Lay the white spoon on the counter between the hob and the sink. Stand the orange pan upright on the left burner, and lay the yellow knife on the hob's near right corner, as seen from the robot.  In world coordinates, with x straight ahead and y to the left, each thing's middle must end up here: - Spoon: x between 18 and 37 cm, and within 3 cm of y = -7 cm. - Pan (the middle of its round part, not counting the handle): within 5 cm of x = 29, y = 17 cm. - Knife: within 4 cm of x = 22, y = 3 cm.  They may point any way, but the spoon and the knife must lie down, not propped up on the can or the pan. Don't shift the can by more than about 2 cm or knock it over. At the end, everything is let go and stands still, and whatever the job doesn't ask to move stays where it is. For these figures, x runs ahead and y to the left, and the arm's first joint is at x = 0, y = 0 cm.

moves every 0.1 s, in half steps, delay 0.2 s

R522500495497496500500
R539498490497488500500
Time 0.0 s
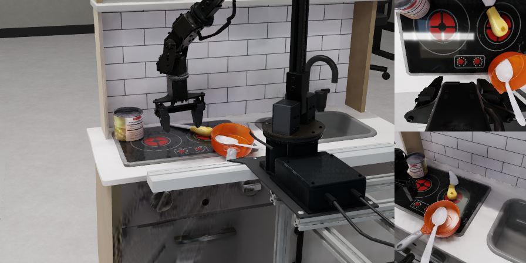C521 R492588484504600507405506470051

R568496483492480501492
R584494478486472501492
R593494478486472499491
R592494479484470497495
R579494482486476499495
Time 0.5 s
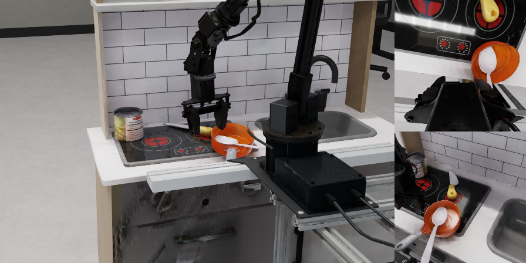C521 R507588479505600499412504452043

R571496486491484498500
R556496489496490499500
R546496491498496499500
R525498497
R510500500
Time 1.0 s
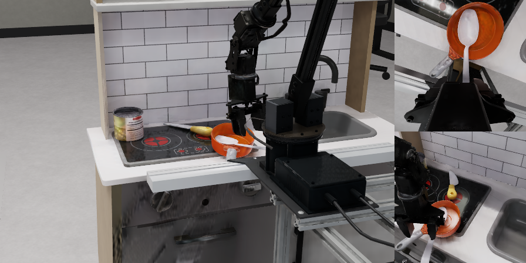C521 R526587474507599490423499436038

hold
hold
hold
hold
hold
R500498503
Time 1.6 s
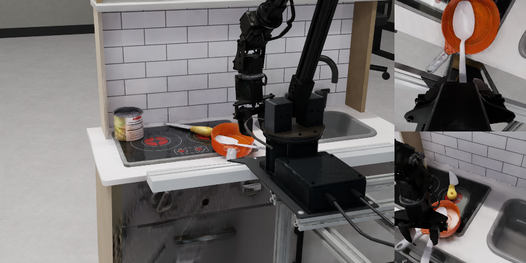C521 R527587474507599490422499437038

hold
hold
R502516501
R504534498
R506544492
R508544491494500498500
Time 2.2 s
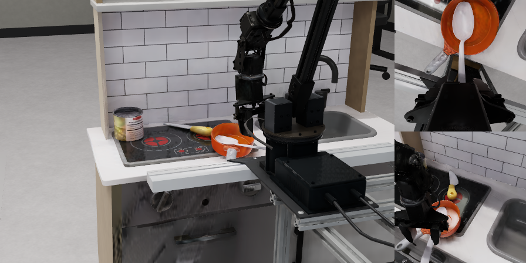C521 R527589474507600493423500436038

R506536492
R506528492
R505516494496500499462
R504508495498500499462
R503506497498502499477
